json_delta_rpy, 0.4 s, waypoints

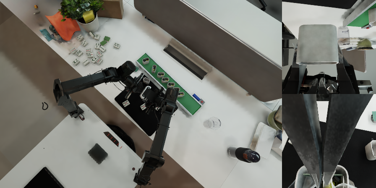R 379 -7 176, -11 70 -70, 99 17 2, 46. L 378 13 220, 15 -84 -53, 99 16 1, 0. Camera 208 -118 1071, 18 16 -97, 68 -74 0

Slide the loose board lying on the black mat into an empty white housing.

{"right": {"position": {"x": -2.2, "y": -3.5, "z": -1.8}, "rotation": {"roll": -7.0, "pitch": -0.8, "yaw": 2.9}, "grip": 0.39}, "left": {"position": {"x": -4.1, "y": -0.3, "z": -10.3}, "rotation": {"roll": 11.6, "pitch": 3.1, "yaw": 3.4}}}
